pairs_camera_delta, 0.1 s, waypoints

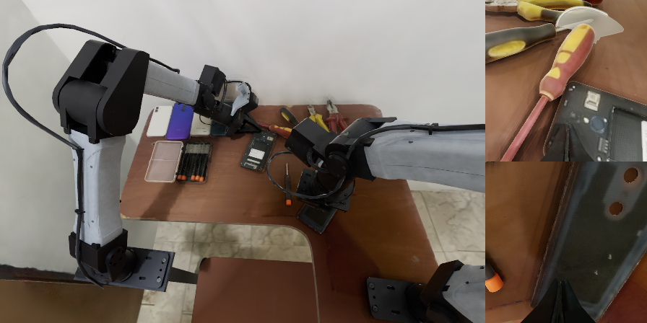R 170 97 524, 4 49 87, 93 29 -21, 2. L 44 -98 663, 89 34 31, -7 77 -63, 0. Camera 542, -6 -51 -86

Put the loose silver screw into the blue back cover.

R: position x=+11 y=+14 z=+9 rotation rx=-2.2 ry=+1.5 rz=-0.6 grip=-2 | L: position x=-2 y=+1 z=+6 rotation rx=-0.1 ry=-2.9 rz=+0.2
